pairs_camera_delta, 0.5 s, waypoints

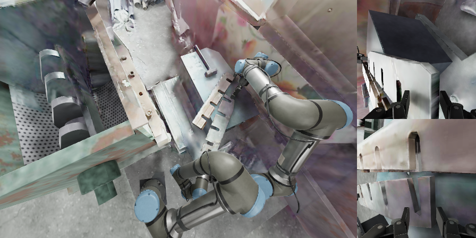R 421 -174 967, -38 72 57, 45 -40 80, 45. L 216 247 903, 35 -57 75, -26 71 66, 49. Camera 895, 6 -27 -96

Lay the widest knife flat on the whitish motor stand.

R: position x=+0 y=+0 z=+0 grip=-1 | L: position x=+1 y=+0 z=-1 rotation rx=+0.0 ry=+0.1 rz=+0.0 grip=-39
